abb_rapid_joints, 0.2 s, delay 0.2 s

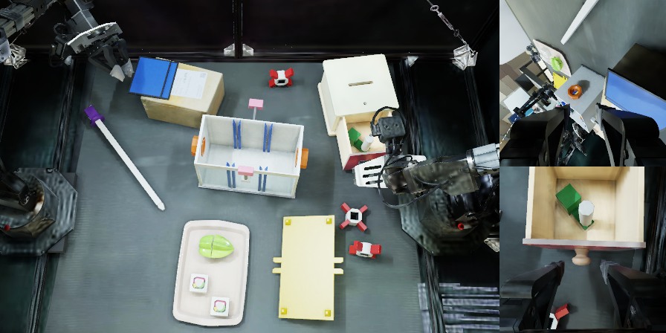R joints 1 -30 68 -34 53 105, 89 -311 65, 45 7 -89, 14 -99 -1, 45. L joints 76 21 5 -42 102 -98, 272 248 170, -66 -51 -56, 73 -24 -65, 30. Camera -308 -24 1066, 37 0 -93, 0 -100 0
T_ROB_R: MoveAbsJ [1.4,-29.5,67.7,-34.0,52.8,105.5], vmax, fine, tool0;
T_ROB_R: g_MoveTo 45.2;
T_ROB_L: MoveAbsJ [76.4,20.9,4.8,-41.9,102.2,-98.1], vmax, fine, tool0;
T_ROB_L: g_MoveTo 29.7;

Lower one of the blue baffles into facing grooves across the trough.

T_ROB_R: MoveAbsJ [3.8,-37.5,61.9,-29.4,65.9,98.9], vmax, fine, tool0;
T_ROB_R: g_MoveTo 45.4;
T_ROB_L: MoveAbsJ [80.4,17.8,16.2,-47.2,101.0,-99.9], vmax, fine, tool0;
T_ROB_L: g_MoveTo 29.5;
